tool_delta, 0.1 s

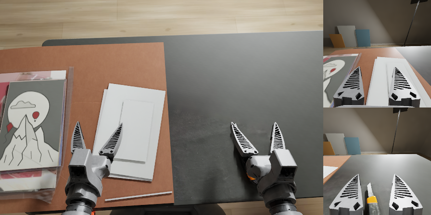R 293 709 173, 1 45 89, 100 -1 0, 119. L -174 711 172, 1 46 89, 100 1 -2, 119. Base. Camera 785, 2 95 31, 100 -2 0

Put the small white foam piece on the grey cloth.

R500500500 L500500500500500500499 B508504499
